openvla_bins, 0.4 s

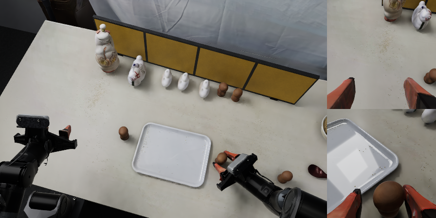R 199 173 946, -55 -39 74, 78 -56 29, 52. L -311 57 812, 6 -39 92, 99 10 -3, 57. Camera 985, 0 -43 -90

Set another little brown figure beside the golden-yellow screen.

128 128 128 128 128 128 92 128 128 128 128 128 128 147
